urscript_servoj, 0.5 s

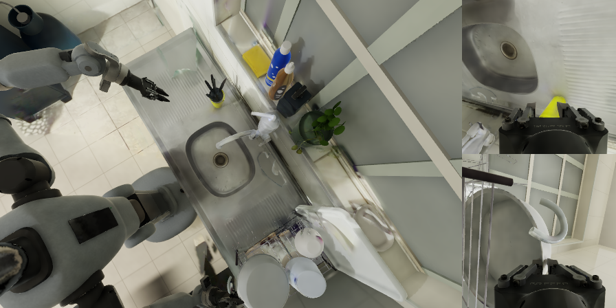R joints 80 -64 -128 75 -65 18 80, 286 -549 201, 73 -7 68, -67 12 73, 10. L joints 172 -11 -124 -111 70 -47 -4, 446 350 203, 47 -46 -75, 20 89 -42, 35. Camera 509 -86 1042, 6 8 -99, 85 -53 1
servoj([1.3916, -1.1171, -2.2397, 1.3142, -1.1417, 0.3210, 1.4029]) # right
rq_move(230) # right
servoj([2.9935, -0.1844, -2.1638, -1.9347, 1.2299, -0.8134, -0.0765]) # left
rq_move(167) # left

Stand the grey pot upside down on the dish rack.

servoj([1.2931, -1.0948, -2.1909, 1.2857, -1.1894, 0.4525, 1.3643]) # right
rq_move(104) # right
rq_move(166) # left
